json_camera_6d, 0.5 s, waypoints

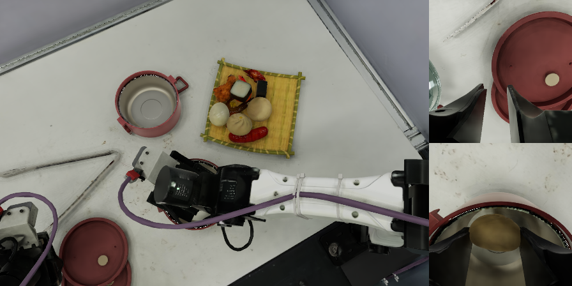R -68 102 710, -51 0 86, 43 -87 25, 51. L -321 236 651, -9 -16 98, 98 -19 6, 24. Camera 775, 1 -27 -96
{"right": {"position": [-0.068, 0.102, 0.710], "rotation": [-0.745, -0.498, -0.444, 0.430, -0.867, 0.251], "gripper": 0.051}, "left": {"position": [-0.321, 0.236, 0.651], "rotation": [-0.182, -0.968, -0.174, 0.979, -0.194, 0.056], "gripper": 0.024}}

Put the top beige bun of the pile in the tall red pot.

{"right": {"position": [-0.068, 0.103, 0.723], "rotation": [-0.756, -0.493, -0.430, 0.430, -0.870, 0.242], "gripper": 0.063}, "left": {"position": [-0.321, 0.236, 0.651], "rotation": [-0.182, -0.968, -0.173, 0.979, -0.194, 0.056], "gripper": 0.024}}
